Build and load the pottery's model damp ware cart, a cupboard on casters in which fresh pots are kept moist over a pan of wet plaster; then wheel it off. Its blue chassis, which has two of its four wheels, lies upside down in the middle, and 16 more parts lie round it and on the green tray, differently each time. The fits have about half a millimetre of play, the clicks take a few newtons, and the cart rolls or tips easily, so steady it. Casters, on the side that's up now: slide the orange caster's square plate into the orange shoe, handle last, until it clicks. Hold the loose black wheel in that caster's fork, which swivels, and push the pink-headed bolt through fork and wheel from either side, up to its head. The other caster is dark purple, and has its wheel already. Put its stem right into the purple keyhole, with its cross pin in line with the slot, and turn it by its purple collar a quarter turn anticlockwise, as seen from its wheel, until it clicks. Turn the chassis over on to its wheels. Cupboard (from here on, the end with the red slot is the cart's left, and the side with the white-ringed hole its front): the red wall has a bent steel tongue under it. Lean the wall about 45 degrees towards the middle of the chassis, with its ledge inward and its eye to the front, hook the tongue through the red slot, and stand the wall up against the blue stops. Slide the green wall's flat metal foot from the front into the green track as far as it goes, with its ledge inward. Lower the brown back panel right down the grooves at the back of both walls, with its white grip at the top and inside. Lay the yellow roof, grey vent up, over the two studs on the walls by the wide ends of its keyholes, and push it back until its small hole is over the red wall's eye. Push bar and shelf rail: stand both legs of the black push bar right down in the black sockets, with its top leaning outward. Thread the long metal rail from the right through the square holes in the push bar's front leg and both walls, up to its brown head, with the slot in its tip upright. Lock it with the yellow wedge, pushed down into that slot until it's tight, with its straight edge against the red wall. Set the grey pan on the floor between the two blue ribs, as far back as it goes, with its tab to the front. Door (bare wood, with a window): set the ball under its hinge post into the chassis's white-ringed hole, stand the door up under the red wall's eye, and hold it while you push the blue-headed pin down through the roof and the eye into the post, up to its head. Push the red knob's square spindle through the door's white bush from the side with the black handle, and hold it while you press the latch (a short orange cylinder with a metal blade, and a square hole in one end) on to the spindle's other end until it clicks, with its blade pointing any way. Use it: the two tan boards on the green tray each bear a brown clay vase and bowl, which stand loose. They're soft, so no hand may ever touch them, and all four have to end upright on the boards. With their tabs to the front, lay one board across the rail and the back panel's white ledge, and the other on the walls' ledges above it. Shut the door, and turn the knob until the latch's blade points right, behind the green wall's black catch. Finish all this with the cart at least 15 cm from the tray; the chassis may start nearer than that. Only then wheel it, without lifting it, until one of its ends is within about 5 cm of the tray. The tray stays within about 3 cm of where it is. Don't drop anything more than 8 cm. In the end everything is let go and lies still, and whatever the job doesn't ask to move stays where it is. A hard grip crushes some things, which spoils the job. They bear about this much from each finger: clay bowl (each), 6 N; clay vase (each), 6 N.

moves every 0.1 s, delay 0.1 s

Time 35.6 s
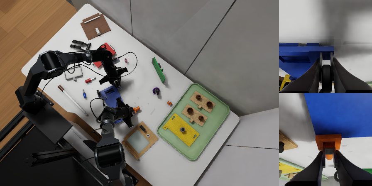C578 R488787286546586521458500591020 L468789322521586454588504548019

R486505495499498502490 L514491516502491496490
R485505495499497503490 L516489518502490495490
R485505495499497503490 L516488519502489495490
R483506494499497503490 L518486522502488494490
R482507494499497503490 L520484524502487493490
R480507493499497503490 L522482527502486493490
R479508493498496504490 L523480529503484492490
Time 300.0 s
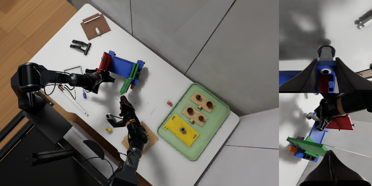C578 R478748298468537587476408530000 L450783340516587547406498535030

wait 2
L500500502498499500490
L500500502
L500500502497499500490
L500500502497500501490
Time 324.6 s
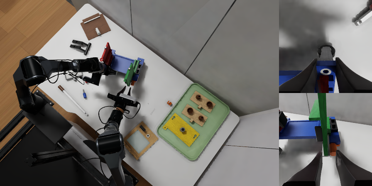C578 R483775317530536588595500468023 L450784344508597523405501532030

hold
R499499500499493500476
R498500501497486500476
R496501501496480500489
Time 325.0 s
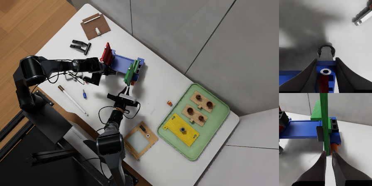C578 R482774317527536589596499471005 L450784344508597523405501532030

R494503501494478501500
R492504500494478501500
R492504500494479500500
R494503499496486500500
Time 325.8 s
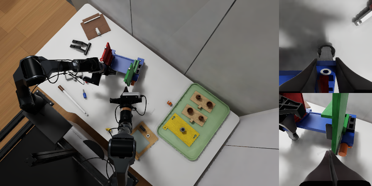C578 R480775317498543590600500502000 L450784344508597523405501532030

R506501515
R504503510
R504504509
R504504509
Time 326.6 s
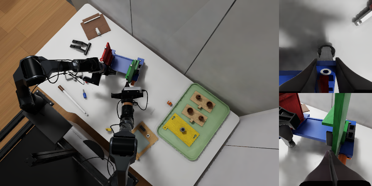C578 R482774323498542591600500503000 L450784344508597523405501532030

R505503509
R504503507
R503504504
R502504502
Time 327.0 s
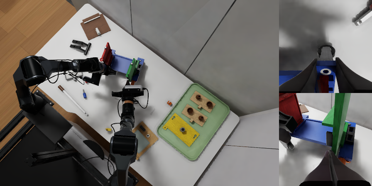C578 R483774325498542591600500503000 L450784344508597523405501532030

R502504502
R502504502
R502504502
R502504502
R502504502
R502503502
R501503501
R501502501
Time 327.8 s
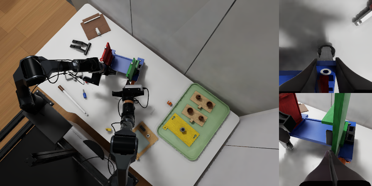C578 R483774326497543590600500503000 L450784344508597523405501532030

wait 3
R503501505
R504501511
R505500514
R506500515
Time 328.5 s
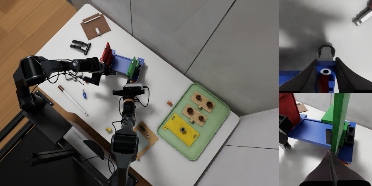C578 R484775327497543590600500503000 L450784344508597523405501532030

R504501510
R503501509
R503501509
R503500509
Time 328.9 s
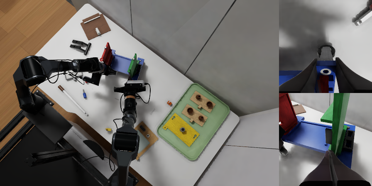C578 R485775332497543590600501503000 L450784344508597523405501532030

R503500507
R502500505
R502500504
R502500505
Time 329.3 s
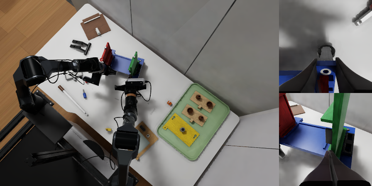C578 R486775334497543590600500503000 L450784344508597523405501532030

R502500505
R502500505
R503500506
R503500505
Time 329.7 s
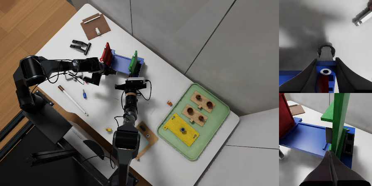C578 R486775335497543590600500503000 L450784345508597523405501531030

R503499503
R503499502 L501500498
R503499502 L501500498
R503499502 L501500498
R503499502
R503499502 L501500498
R503499502
R503499502
R503499502
R503499502
R500497494
R498496487
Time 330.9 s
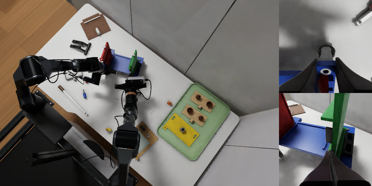C578 R486775336497544590600500504000 L450784345508597523405501530030

R503488478
R508478472
R522477476500504500500 L498500504
R533481481497508501500 L497500505500496500490
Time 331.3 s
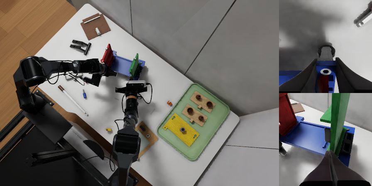C578 R487774330497545589600500503000 L451784343509597523406501535030

R529489487496508501500 L497500505500496500490
R532496487493511502500 L497500505500496500490
R535500488492514503500 L497500505500496500490
R530500490493512503500 L497500505500496500490
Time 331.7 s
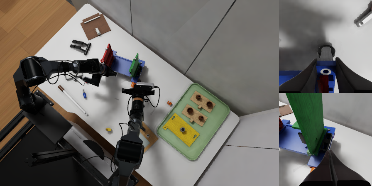C578 R499769326506549587600502492000 L451784343509597523406501535030

R534498490492514504500 L497500505500496500514
R537497489491516506500 L498500503500497500508
R538497486490518509500 L498500503500497500506
R537498485490518511500
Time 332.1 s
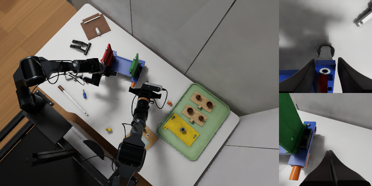C578 R510770322518558579597505475000 L451784344509597523406501534038

R530497484490516513500 L499500501504498499500
R524497484491515515500 L499500501508498498500
R515495486492513518500 L498501502511498497500
R509493488494512520500 L497502500512499497500
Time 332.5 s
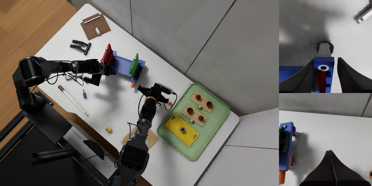C578 R521771318522570568589514456000 L451783345510595528405501532038

R502488491496509522500 L497502499512499496500
R496485494498506524500 L498502499512499496500
R490479498500504524500 L498502499512500497500
R486476500501501524500 L499502499512500497500
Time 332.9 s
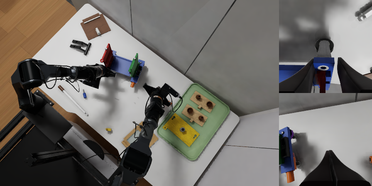C578 R523768315512578561576532444000 L450783345514590541405501532038

R483470503504499524500 L499501499508500498500
R480465505506498524500 L499501499504500499500
R479459507508496523500 L499502498
R478455508510494522500 L498503497
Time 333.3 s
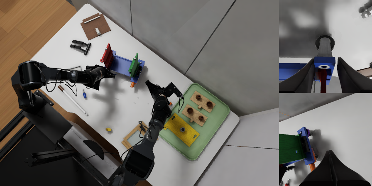C578 R519760316492577564564553444000 L451783346517586548405501532038

R483466506508495514500 L498503497
R484467505508495512500 L498503497
R486468504508495511500 L498503497
R486469504508494510500 L498502498
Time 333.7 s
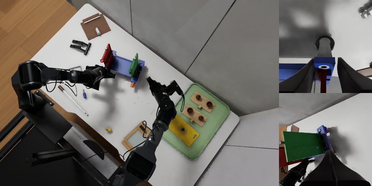C578 R516750319478569569555567451000 L451783346517586549405501532038

R487471503508495508500 L499502499
R489474502507496506500
R490476501507496505500
R492479501506496505500
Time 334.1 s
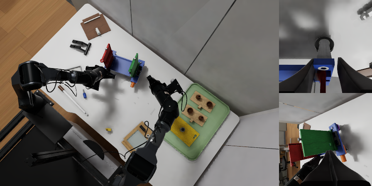C578 R513743320470562573550575457000 L450783345517586549405500532038

R492481501505496504500
R493482500505497503500
R493484500504497503500
R493484500505497503500
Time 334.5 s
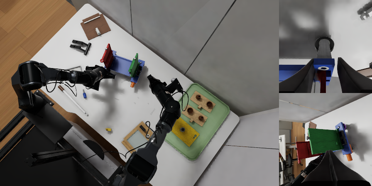C578 R512739320466558574548579461000 L450783345517586549405501532038

R493484500504497502500
R494487500504498502500
R495490500503498501500
R495491500503498501500
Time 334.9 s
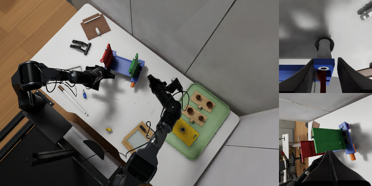C578 R512737320464555575547581463000 L450783345517586549405501532038

R495492499
R495493499
R495493499
R495493499
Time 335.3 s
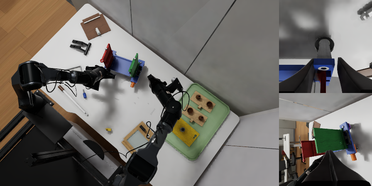C578 R512737321463555575546581464000 L450783345517586549405501532038

R495493499
R495493499
R495493499
R495493499
R496495499
R497497500
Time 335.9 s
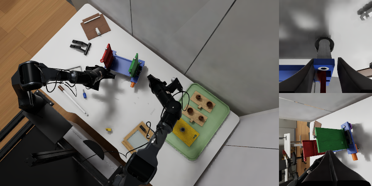C578 R511736320462554576546581465000 L450783345517586549405501532038

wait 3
L501500497500501500500
L502500495501503501500
L502500495501502501462
L501500498500501500462
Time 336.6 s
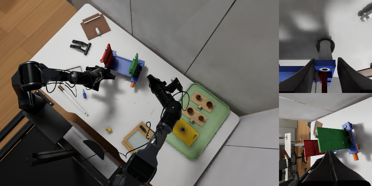C578 R511735321462553576547582466000 L451783344517586548406500534034

L500500500500500500471
L500500500500500500471
L500500500500500500471
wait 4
L500500499500501500490
L501500499500503500490
L502500499500504500490
L502500499500504500490
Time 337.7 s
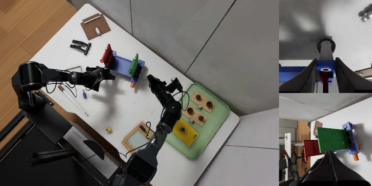C578 R511735320462553576547582466000 L451783344518586549406500535030

L502500499500505500490
L503500499500506500490
L504500498500507500490
L504500498500508500490
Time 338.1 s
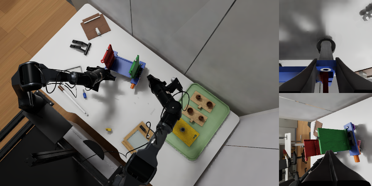C578 R511735320462553576547582466000 L452783344520585548408500539030

L503500499500508500490
L503500499500507501490
L503500499500507500490
L503500499500507500490
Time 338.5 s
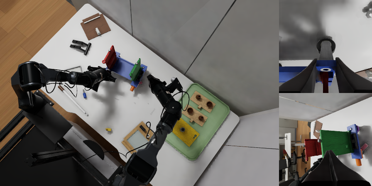C578 R511735320462553576547582466000 L453783343524585546411500546030

L503500499500507500490
L503500499500507500490
L503500499500507500490
L503500499500507500490
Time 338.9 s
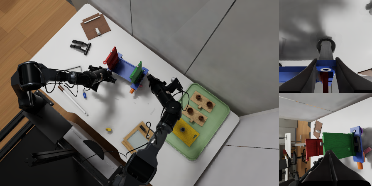C578 R511735320462553576547582466000 L455783342527585545415500552030

L502500500500506500490
L502500500500505500490
L501500500500505500490
L501500501500504500490
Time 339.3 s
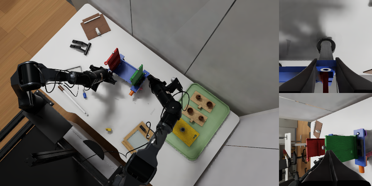C578 R511735320462553576547582466000 L456783341530585543418500557030

L501500501500503500490
hold
L499500502
L499500502
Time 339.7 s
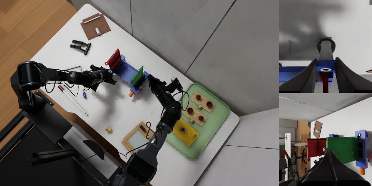C578 R511735320462553576547582466000 L457783341531585542420500560030

L499500503
L499500502
L499500502
L499500503
L499500503
L499500503
L498500502
L499500502
L499500502
L498500503
L498500503
L498500502
L498500502
L498500502
L498500503
L498500503
L499500502
L499500502
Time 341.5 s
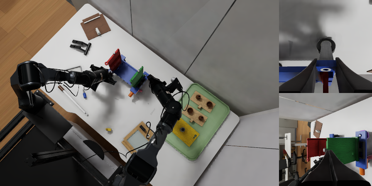C578 R511735320462553576547582466000 L457783341531585542421500561030

L499500502
L499500502
L499500502
L499500502500499500514
L499500502500499500511
L499500502500499500509
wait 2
